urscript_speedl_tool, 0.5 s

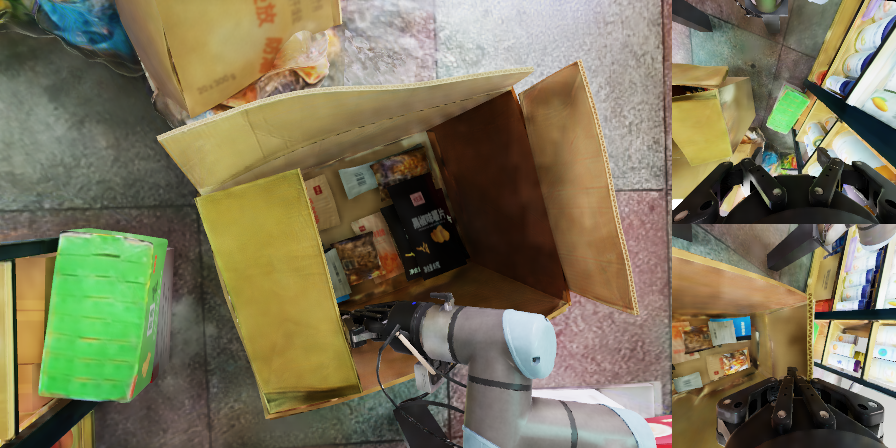R 67 769 -168, -69 73 -4, -71 -68 -21, 0. L -336 530 -433, -18 89 41, -94 -2 -35, 87. Camera 1352, 8 100 -2, 100 -8 0

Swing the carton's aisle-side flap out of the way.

speedl(in_tool([-0.001, 0.180, -0.001, 0.37, 0.13, -0.04]), a=5) # right
rq_move(255) # right
speedl(in_tool([0.000, 0.000, 0.000, 0.00, 0.00, 0.00]), a=5) # left
rq_move(1) # left
